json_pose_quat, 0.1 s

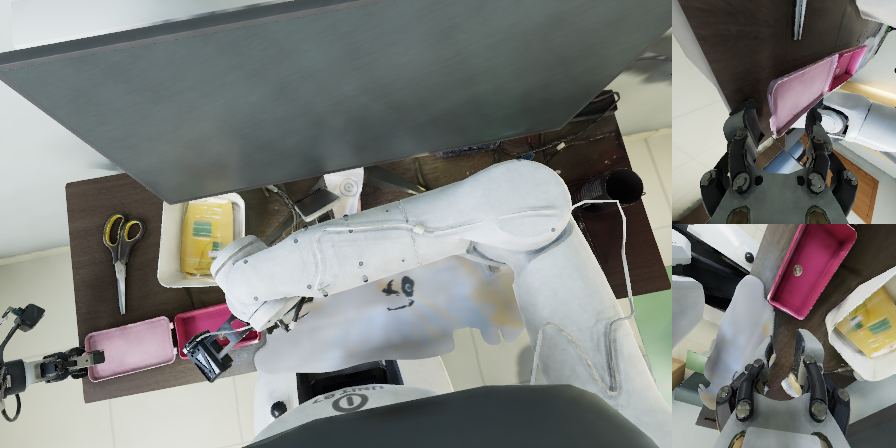R 239 139 130, -14 23 -96, 85 52 0, 29. L 219 477 34, 3 -71 -70, 3 -70 71, 60. Camera 218 -3 902, 19 -4 -98, -20 -98 0
{"right": {"position": [0.239, 0.139, 0.130], "rotation": [0.118, -0.484, -0.865, -0.066], "gripper": 0.029}, "left": {"position": [0.219, 0.477, 0.034], "rotation": [0.387, 0.922, 0.020, 0.007], "gripper": 0.060}}

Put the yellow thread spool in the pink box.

{"right": {"position": [0.267, 0.118, 0.133], "rotation": [0.094, -0.458, -0.880, -0.082], "gripper": 0.030}}
